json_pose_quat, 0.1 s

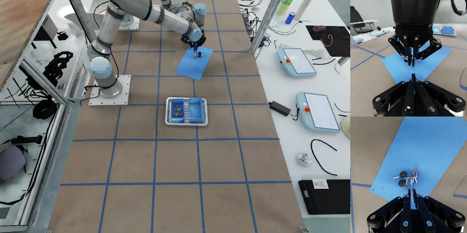R 580 -6 29, 0 0 -100, -99 -12 0, 11. L 554 42 16, 35 -75 -56, -90 -43 0, 0. Camera 419 -1112 993, 0 48 -88, 100 -1 0
{"right": {"position": [0.580, -0.006, 0.029], "rotation": [0.001, -0.749, 0.663, 0.001], "gripper": 0.011}, "left": {"position": [0.554, 0.042, 0.016], "rotation": [0.252, 0.745, -0.472, 0.398], "gripper": 0.000}}

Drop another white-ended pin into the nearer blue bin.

{"right": {"position": [0.580, -0.006, 0.024], "rotation": [0.001, -0.749, 0.663, 0.000]}, "left": {"position": [0.554, 0.043, 0.014], "rotation": [0.251, 0.747, -0.471, 0.396]}}
